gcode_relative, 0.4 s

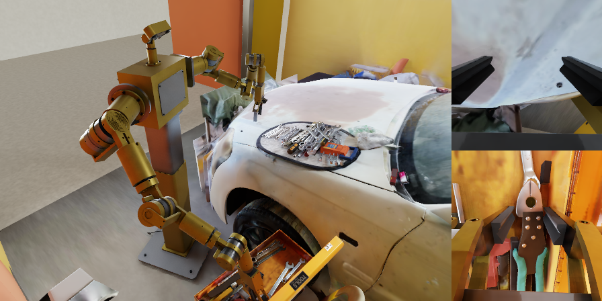R 629 -493 -341, 26 4 -97, 86 -47 21, 45. L 349 470 -34, 0 -3 -100, -2 -100 3, 91. Camera 695 -1069 787, -28 78 -56, 94 34 0

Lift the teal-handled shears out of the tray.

T1 G91 G1 X-3.9 Y-6.8 Z-0.1 A-0.2 B0.0 C0.1 S46.1
